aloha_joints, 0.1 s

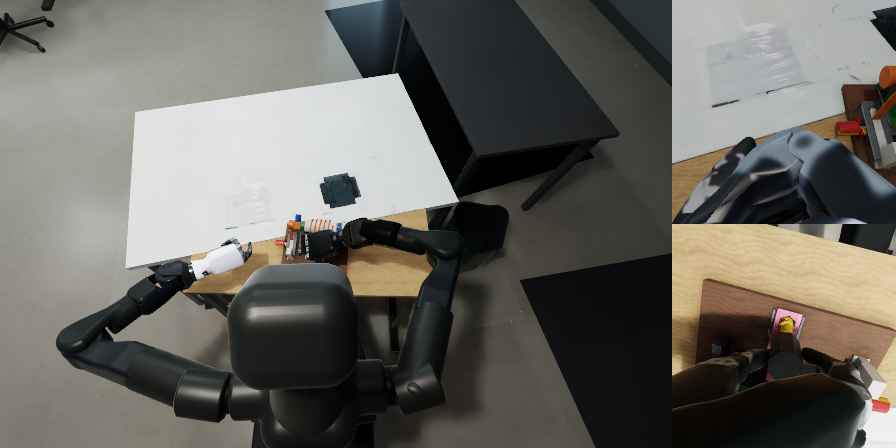R joints -78 -36 85 1 -27 -26 12, 399 -11 96, -1 -1 -100, -17 99 -1, 25, tips -22 106 164, -24 152 181, -27 98 112, -46 102 113, -63 103 107. L joints -41 75 -60 -14 96 3 32, 430 237 156, 71 -11 -70, -12 -99 3, 46, tips 47 103 159, 50 171 163, 42 111 103, 62 113 95, 77 117 89. Camera -27 -37 1125, 47 -3 -88, -4 -100 2
[-0.722, 1.316, -1.050, -0.252, 1.682, 0.058, 0.560, 0.63, 0.047, 0.103, 0.159, 0.050, 0.171, 0.163, 0.042, 0.111, 0.103, 0.062, 0.113, 0.095, 0.077, 0.117, 0.089, -1.355, -0.627, 1.477, 0.026, -0.477, -0.447, 0.213, 0.35, -0.022, 0.106, 0.164, -0.024, 0.152, 0.181, -0.027, 0.098, 0.112, -0.046, 0.102, 0.113, -0.063, 0.103, 0.107]

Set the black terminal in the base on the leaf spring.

[-0.722, 1.316, -1.050, -0.252, 1.682, 0.058, 0.560, 0.71, 0.047, 0.103, 0.159, 0.050, 0.171, 0.163, 0.042, 0.111, 0.102, 0.062, 0.113, 0.095, 0.077, 0.117, 0.089, -1.358, -0.621, 1.504, 0.027, -0.478, -0.432, 0.190, 0.00, -0.022, 0.106, 0.164, -0.024, 0.152, 0.181, -0.027, 0.098, 0.112, -0.046, 0.102, 0.113, -0.063, 0.103, 0.107]
